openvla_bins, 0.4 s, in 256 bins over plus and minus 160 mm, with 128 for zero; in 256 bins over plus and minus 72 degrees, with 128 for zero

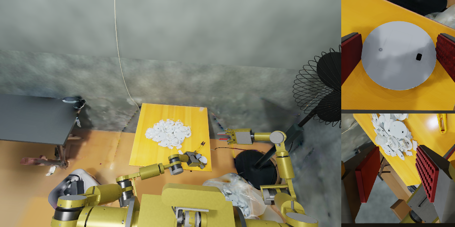R 336 155 1224, -76 8 65, 26 95 19, 35. L 233 338 1326, 63 23 75, 41 72 -56, 67. Camera 1270, 3 -62 -78

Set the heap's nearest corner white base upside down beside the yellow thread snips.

128 128 128 128 128 128 112 128 130 130 128 128 129 178
